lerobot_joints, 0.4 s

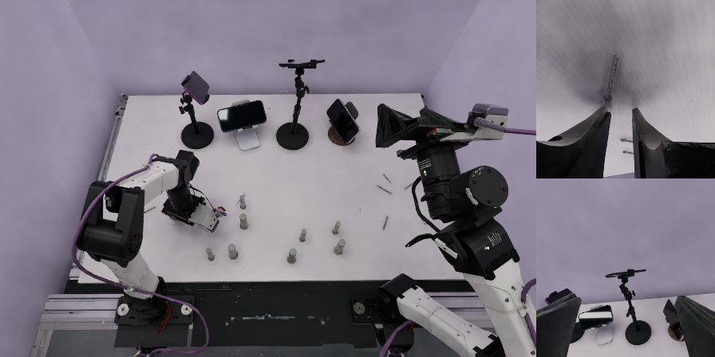R joints 30 42 70 -11 23 11, 240 -234 495, 96 10 28, 19 -93 -30, 86. L joints -13 97 56 -53 0 101, 266 281 18, -6 2 -100, -91 41 7, 20. Camera -183 13 960, 52 0 -85, 0 -100 0
{"right_j1.pos": 30.5, "right_j2.pos": 42.2, "right_j3.pos": 69.9, "right_j4.pos": -10.6, "right_j5.pos": 22.9, "right_j6.pos": 11.2, "right_grip.pos": 100, "left_j1.pos": -13.1, "left_j2.pos": 97.0, "left_j3.pos": 55.7, "left_j4.pos": -52.6, "left_j5.pos": 0.2, "left_j6.pos": 101.4, "left_grip.pos": 23}

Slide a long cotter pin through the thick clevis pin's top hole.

{"right_j1.pos": 30.5, "right_j2.pos": 42.2, "right_j3.pos": 69.9, "right_j4.pos": -10.6, "right_j5.pos": 22.9, "right_j6.pos": 11.2, "right_grip.pos": 100, "left_j1.pos": -15.6, "left_j2.pos": 92.9, "left_j3.pos": 54.7, "left_j4.pos": -52.2, "left_j5.pos": 0.3, "left_j6.pos": 109.5, "left_grip.pos": 23}
